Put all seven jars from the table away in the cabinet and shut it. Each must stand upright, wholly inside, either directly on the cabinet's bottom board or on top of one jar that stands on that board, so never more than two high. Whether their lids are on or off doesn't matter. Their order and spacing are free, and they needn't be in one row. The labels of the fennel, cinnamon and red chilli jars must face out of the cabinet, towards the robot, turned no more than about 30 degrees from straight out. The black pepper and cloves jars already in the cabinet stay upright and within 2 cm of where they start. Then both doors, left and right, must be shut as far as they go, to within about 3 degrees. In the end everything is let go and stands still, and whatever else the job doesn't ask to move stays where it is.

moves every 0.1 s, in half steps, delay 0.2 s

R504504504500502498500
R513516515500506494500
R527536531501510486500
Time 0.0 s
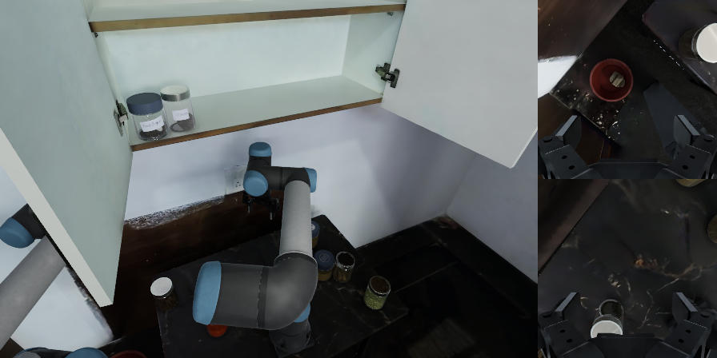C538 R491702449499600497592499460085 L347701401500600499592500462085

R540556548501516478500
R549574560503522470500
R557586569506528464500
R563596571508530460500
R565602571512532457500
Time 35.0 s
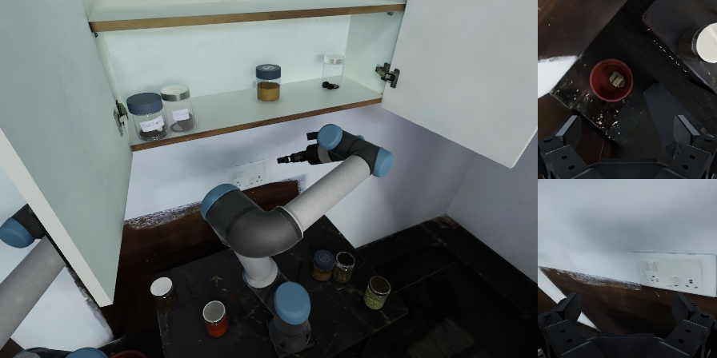C538 R510659481418544538554534577085 L347701401500600499592500462085

R325640510516430501500
R304650487516426503500
R290660460516424505500
R285664430516424507500
R285666400516424509500
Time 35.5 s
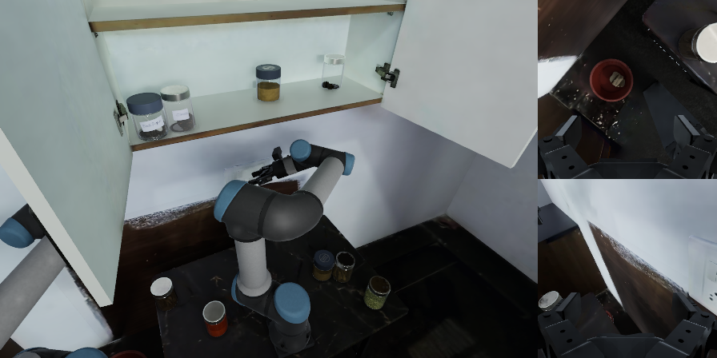C538 R473688483409541496506523597085 L347701401500600499592500462085

R296662370514426511500
R311656345511428513500
R338646328509432512500
R364634323509436512500
R392618325507444512500
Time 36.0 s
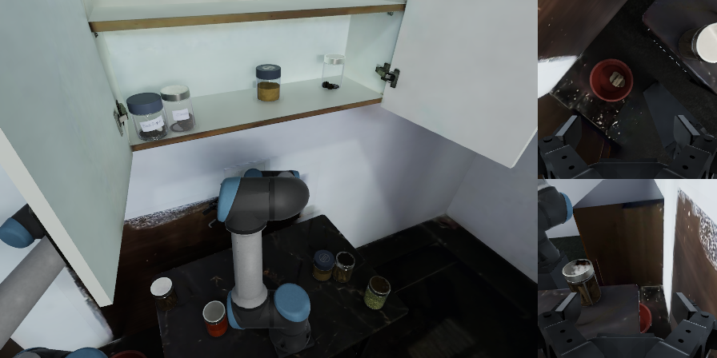C538 R427725457422538450450511586085 L347701401500600499592500462085

R418602338505452512500
R443582361504462510500
R463560396502470506500
R481536435502482504500
R491516472500492502500
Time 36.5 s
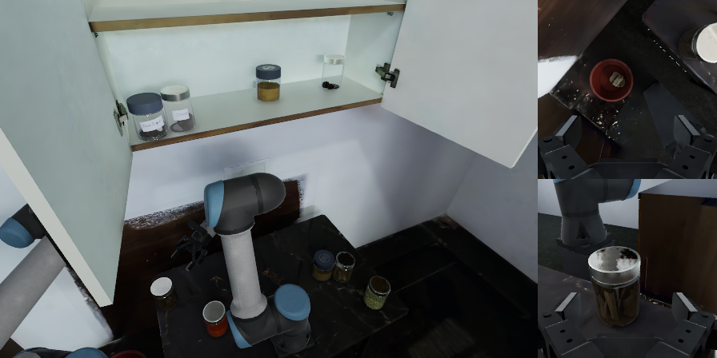C538 R406748421444535425420501560085 L347701401500600499592500462085

R498506492
hold
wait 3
R494508494
R489514485
R485520477
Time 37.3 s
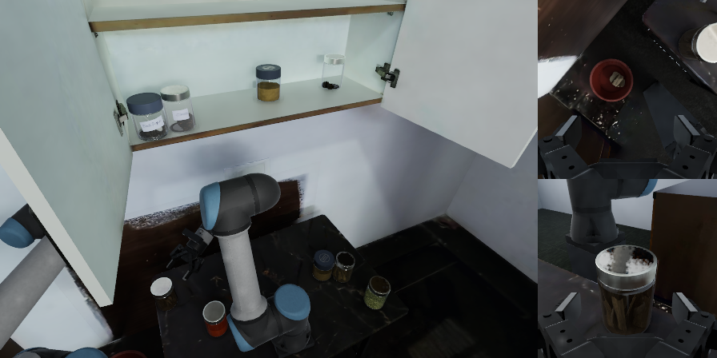C538 R405752415448534422417500555085 L347701401500600499592500462085

R485520475
R485520475
R489516479
R487514479
R487512477
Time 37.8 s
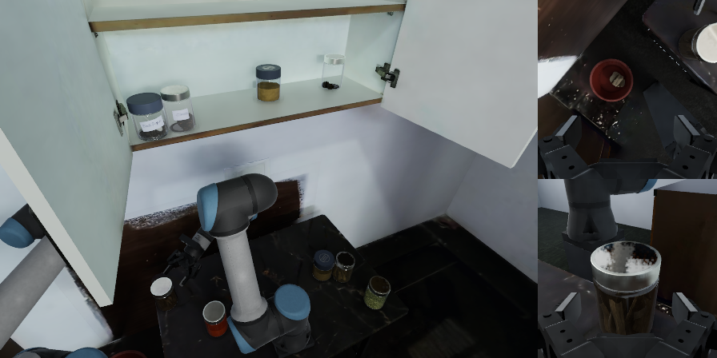C538 R402755410448534422417500555085 L347701401500600499592500462085

R483514473
R483514473
R483516473
R483516473
R485514475
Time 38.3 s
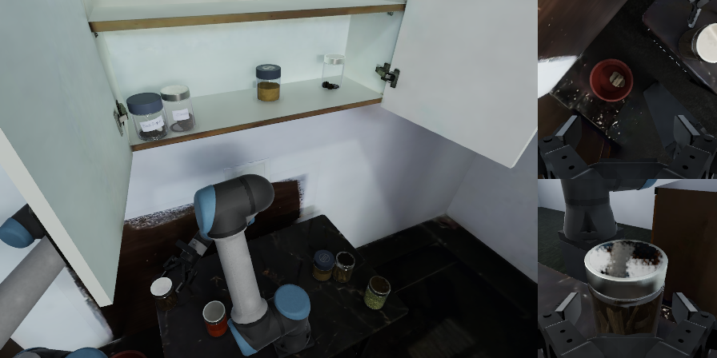C538 R398759405448534422417500555085 L347701401500600499592500462085

R485508477
R487504479
R489500481
R493500486
R496498492500500500470
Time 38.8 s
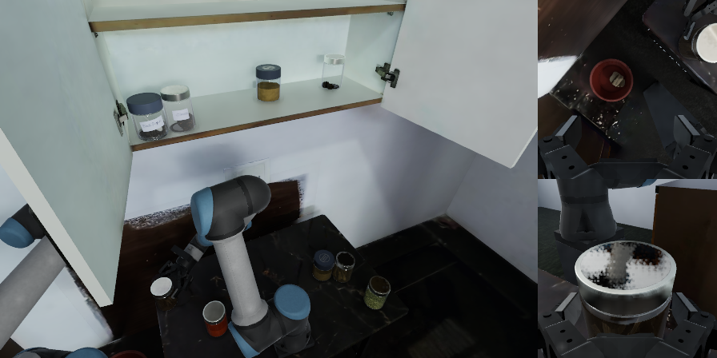C538 R395761400448534422417500555085 L347701401500600499592500462085

R498494496500500500470
R498494500500500500471
R500496500500500500478
R498486500500500500478
R500474500500500500477
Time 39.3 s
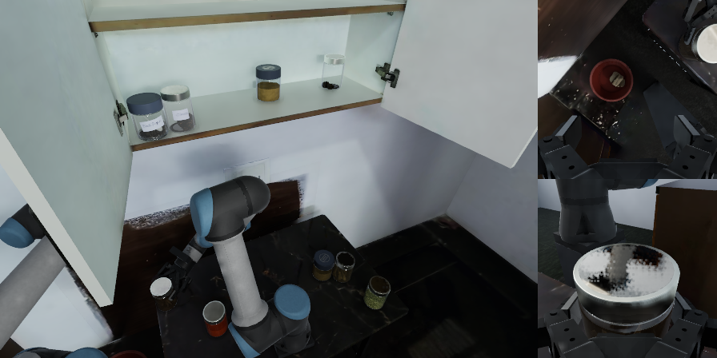C538 R394760399448534422417500555077 L347701401500600499592500462085

R498464500
R500464502
R498464502
R500462502
R498462502
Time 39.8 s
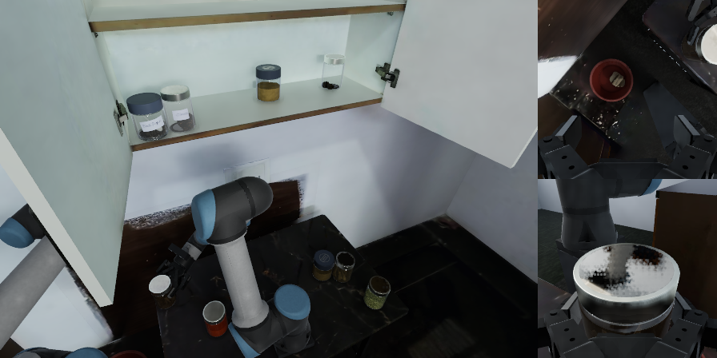C538 R395755399448534422417500555077 L347701401500600499592500462085

R498474502
R498488504
R500496502
R500496502
R500496502
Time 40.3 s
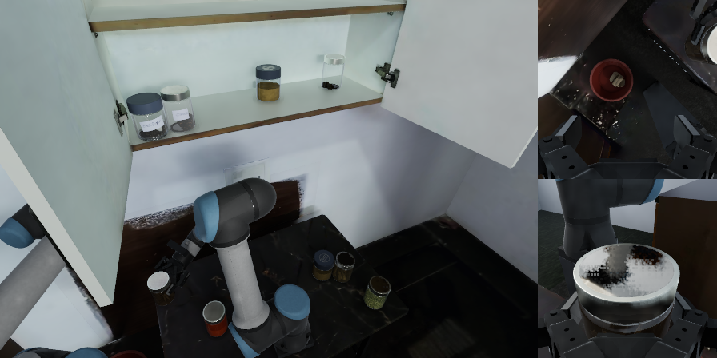C538 R394750399448534422417500555077 L347701401500600499592500462085

R500496502
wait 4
R504494508500502500490
R515478529500510498490
R531456558498522496490
R552434583498534492490
R571418598496544492490
R591408606496552490490
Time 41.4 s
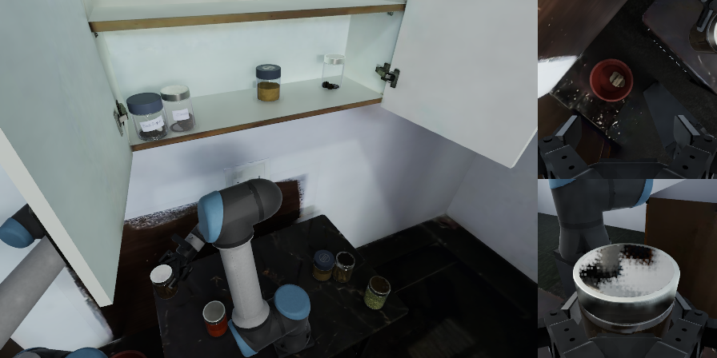C538 R399743407440535428423502564077 L347701401500600499592500462085

R607406605494560490490
R619408600492564490490
R624414586490568492490
R625426574488570491490
R619440558488570493490
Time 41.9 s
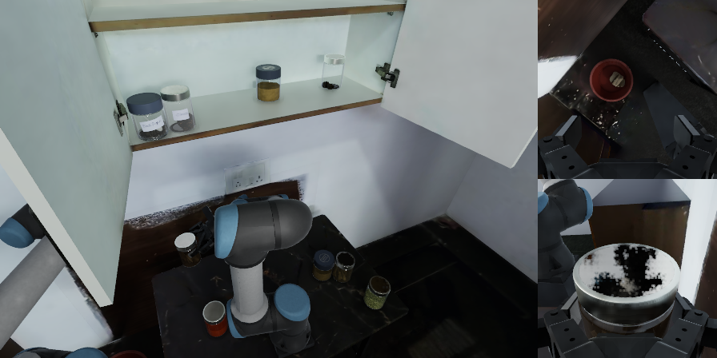C538 R423722431417538460460510591077 L347701401500600499592500462085

R612454547488568493490
R600466537490564496490
R589478530490560498490
R575488524490552500490
R559496519492544500490
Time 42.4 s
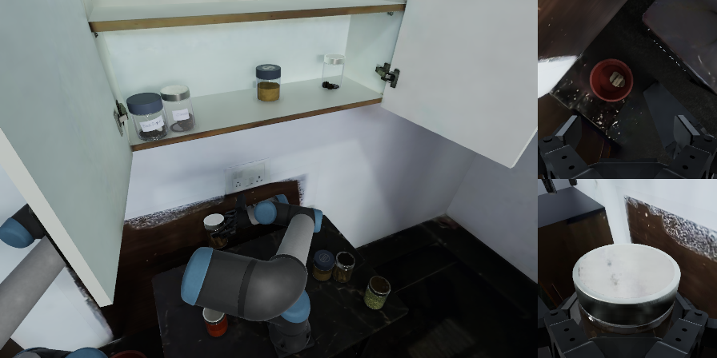C538 R446712441409541499507518598077 L347701401500600499592500462085

R541500512492532500490
R524504507496520500490
R510504502498508502490
R502504500
hold
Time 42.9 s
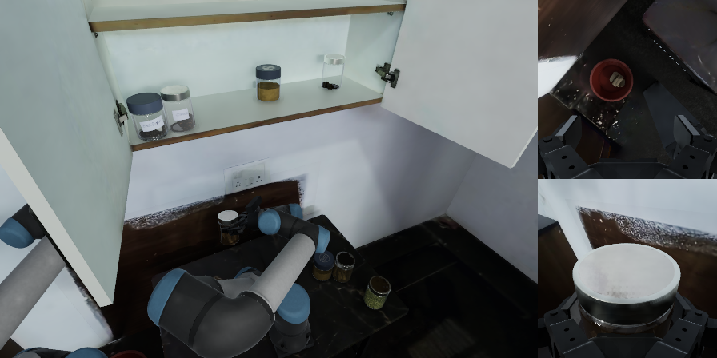C538 R457710444412542522533522592077 L347701401500600499592500462085

hold
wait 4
R508494508500504498490
R533474532500512496490
R569444563500524490490
R612410593501536486490
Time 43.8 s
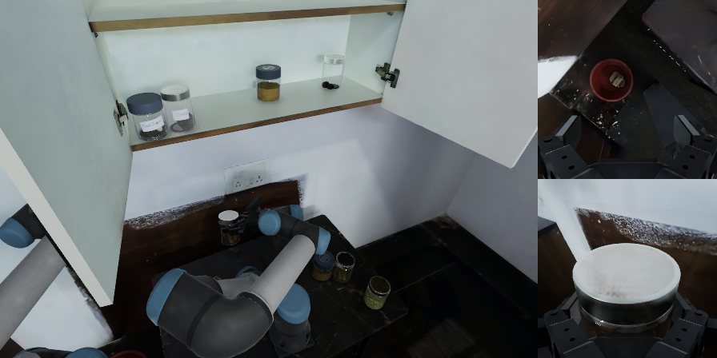C538 R458710446413542525536522590077 L347701401500600499592500462085

R651380607501548480490
R687352611503560478490
R716324598503570476490
R737300575503578476490
R658364540501552484490
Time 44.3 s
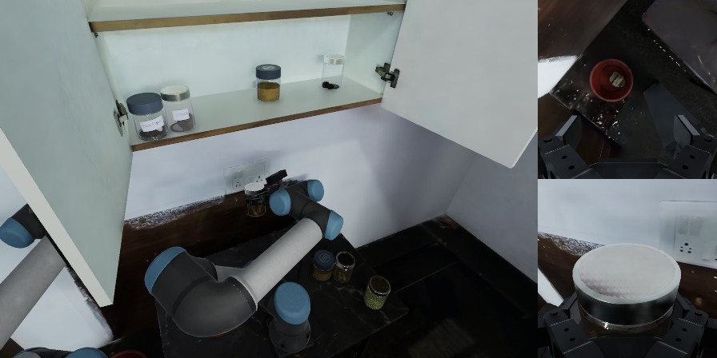C538 R487686466431551551566515573077 L347701401500600499592500462085

R659354518503558482490
R672328498505568482490
R654342495505560484490
R641342475507560486490
R638324457509566482490
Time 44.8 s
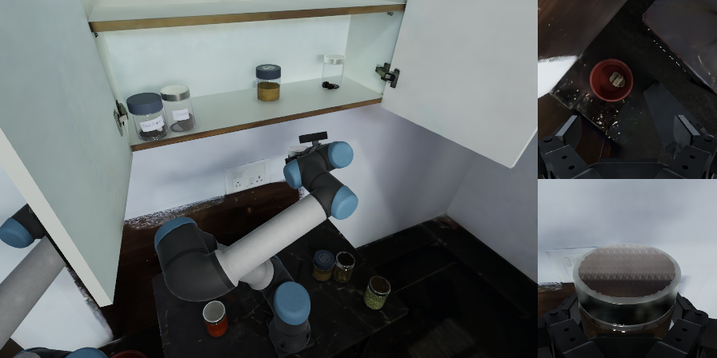C538 R530648473474557578595502530077 L347701401500600499592500462085

R622342460507560484490
R599350449509556484490
R589340438511558484490
R604292415515576479490
R572320421515566483490
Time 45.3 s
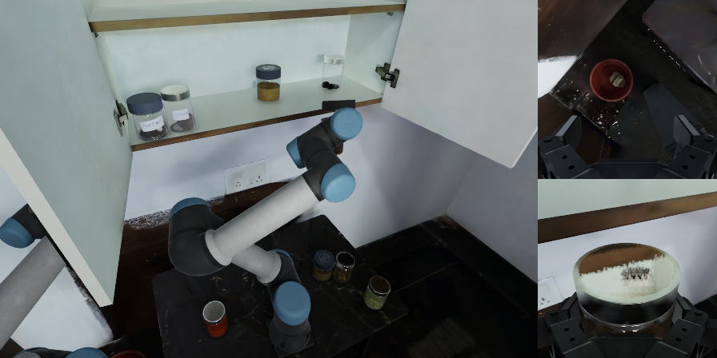C538 R556615465516552584599491487077 L347701401500600499592500462085

R545354434513554485490
R526390449511540486490
R514432469506524490490
R505470486502510496490
R500490498
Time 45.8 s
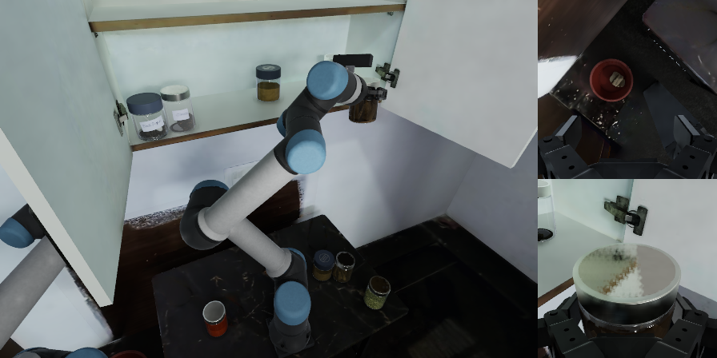C538 R569580450557540572582483445077 L347701401500600499592500462085

R496498500
hold
R498496500
R498496500
hold
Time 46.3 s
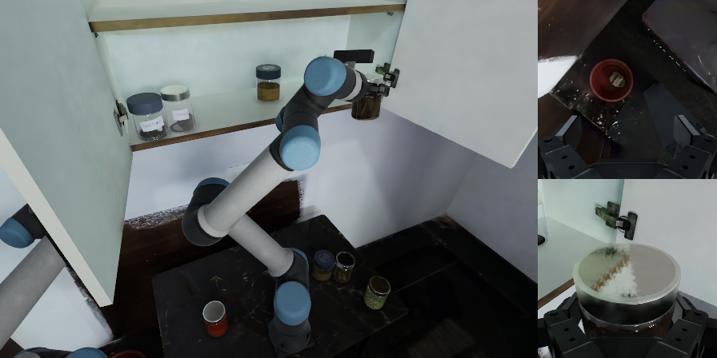C538 R570578449559539571580483443077 L347701401500600499592500462085

hold
hold
hold
R500498506500498500490
R499494520502488500490
R496490544504476502490
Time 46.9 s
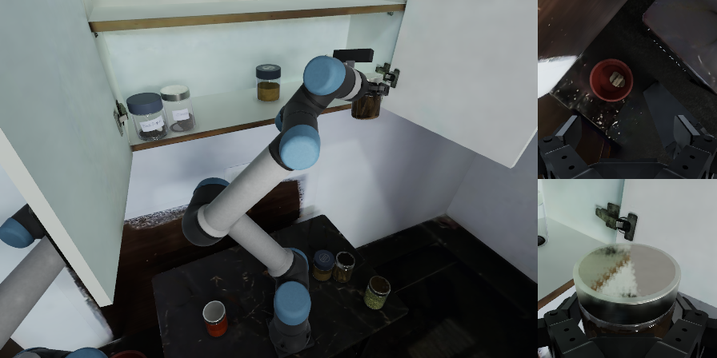C538 R570578449559539571580483443077 L347701401500600499592500462085

R493488570506462504490
R483488597506452508490
R474490619506444508490
R457496640506438510490
R439504655506436510490
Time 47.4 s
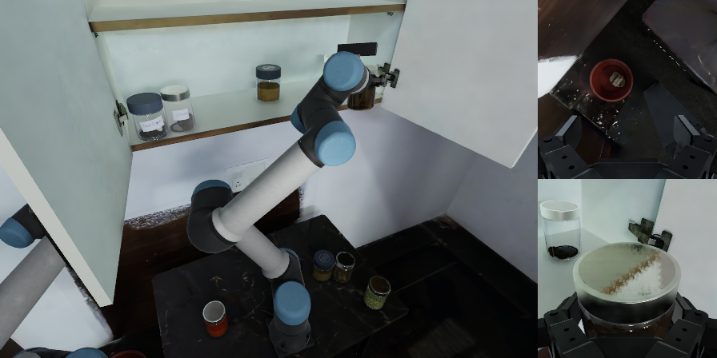C538 R567575465535537586594488468077 L347701401500600499592500462085

R414514666504434510490
R394522665504436510490
R380528658502438510490
R375530640502446510490
R380530614500454508490
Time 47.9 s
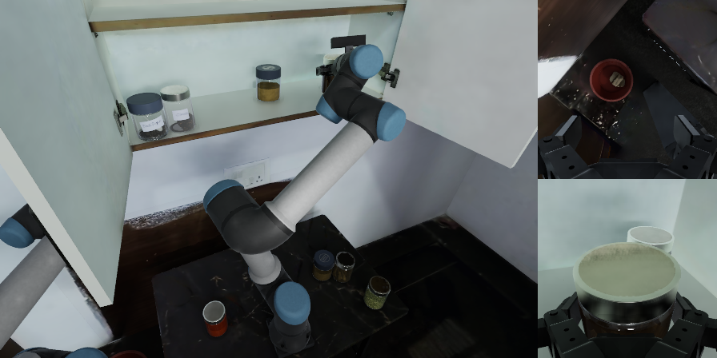C538 R550577498491536593599495512077 L347701401500600499592500462085

R400526583500466506490
R433518553500478504490
R469508523500490502490
R492502506
hold
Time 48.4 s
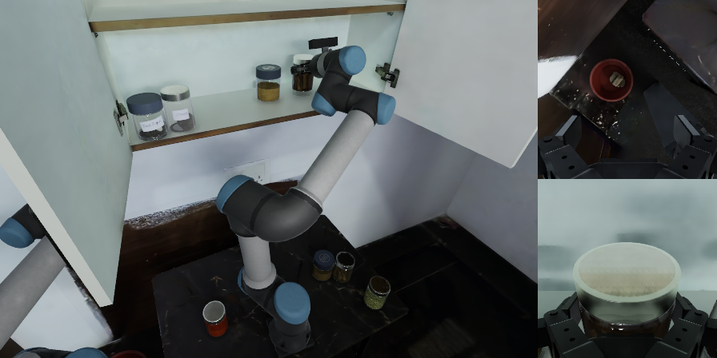C538 R529583519463534586592500540077 L347701401500600499592500462085

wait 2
R500508500
R500514500
R500512500500500500514
R500506500500500500507
R500502500500500500507
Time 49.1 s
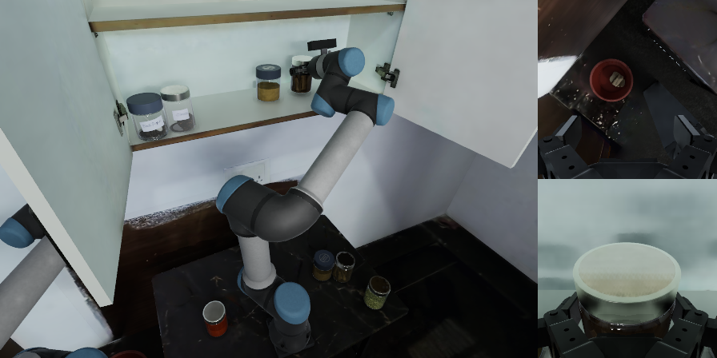C538 R528584519462534586591500541077 L347701401500600499592500462085

hold
hold
hold
hold
hold
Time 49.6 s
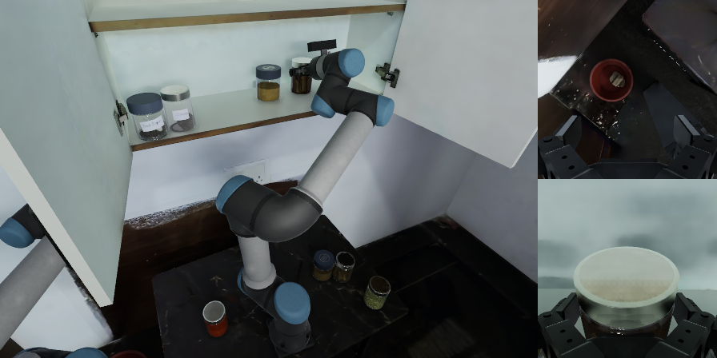C538 R528585519462534586591500541084 L347701401500600499592500462085

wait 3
R502490492
R507482484
R509476478
R511476478
R511474477
R509480482
R504488490
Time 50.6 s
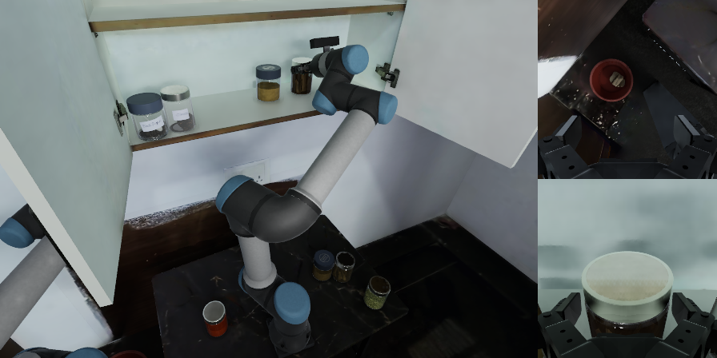C538 R530581516462535586591500541084 L347701401500600499592500462085

R500496498
hold
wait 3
R508500490500502498500
R526504463498508494500
R548510424495518488500
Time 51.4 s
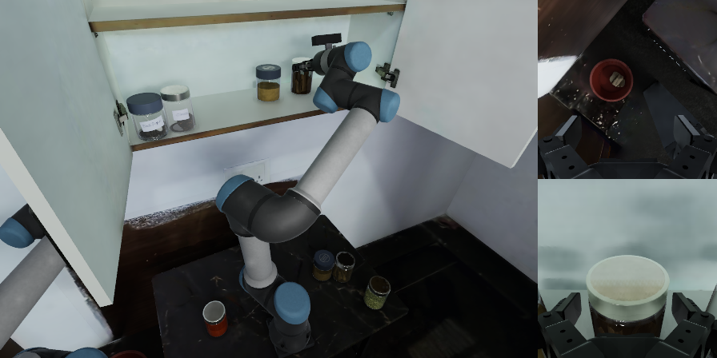C538 R530579514462534586591500541084 L347701401500600499592500462085

R562520385489526481500
R561534355485532479500
R548552336483534477500
R526568333481534477500
R501584344477532477500
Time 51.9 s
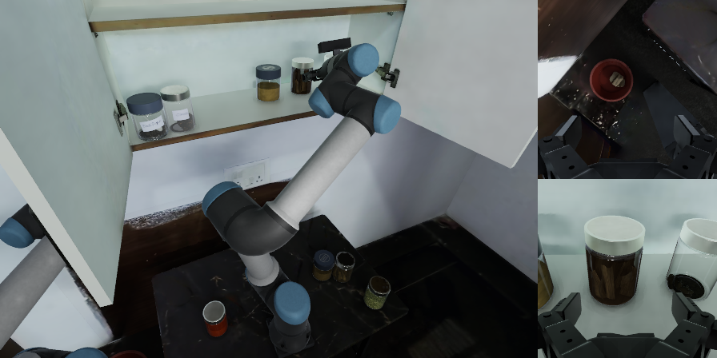C538 R542585488484545588597490523084 L347701401500600499592500462085

R481592361475530481500
R465598386477524487500
R460590414480520491500
R465576442486514493500
R477550469490510496500
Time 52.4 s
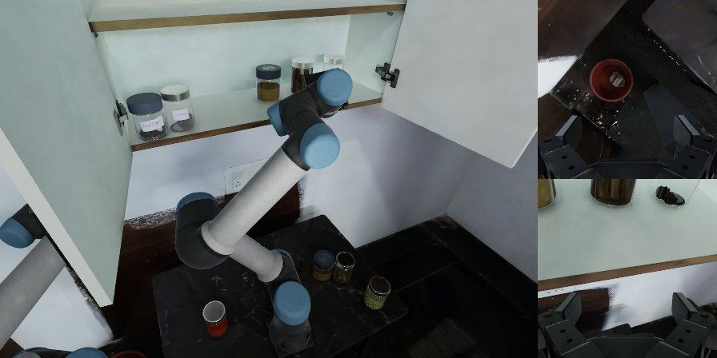C538 R538604458509560579598479504084 L347701401500600499592500462085

R491524488
R498508498
hold
hold
hold
